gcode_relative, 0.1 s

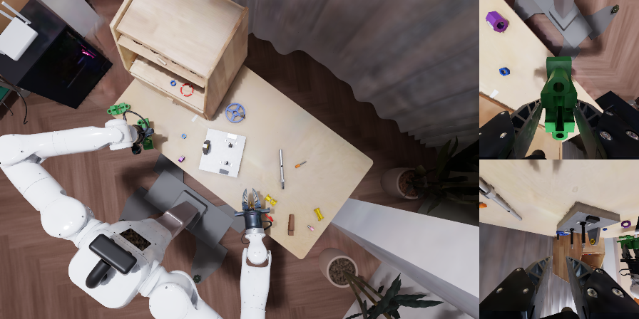R 387 -227 164, 71 60 -36, -65 76 -3, 24. L 320 315 107, 13 12 -98, -72 69 -1, 44. Camera 429 -148 1280, 4 3 -100, 58 -81 0

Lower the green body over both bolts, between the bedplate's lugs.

T1 G91 G1 X0.0 Y0.0 Z0.0 A0.0 B0.0 C0.0 S24.1
T2 G91 G1 X0.0 Y0.0 Z0.0 A0.0 B0.0 C0.0 S0.0
